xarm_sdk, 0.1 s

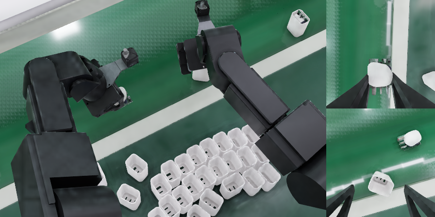R 567 -127 71, 39 -11 -91, -30 -95 -1, 79. L 564 92 86, 0 -41 -91, -100 -4 1, 33. Camera 121 226 915, 40 -23 -89, -49 -87 0
right.set_servo_cartesian([566.5, -127.3, 71.5, -179.5, -23.9, -17.5])
right.set_gripper_position(673)
left.set_servo_cartesian([564.4, 92.5, 86.1, 179.1, -24.1, -87.4])
left.set_gripper_position(280)

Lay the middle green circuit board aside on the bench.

right.set_servo_cartesian([568.3, -130.5, 72.3, -179.6, -24.2, -17.6])
right.set_gripper_position(668)
left.set_servo_cartesian([542.0, 156.6, 99.2, 179.6, -22.2, -106.4])
left.set_gripper_position(190)
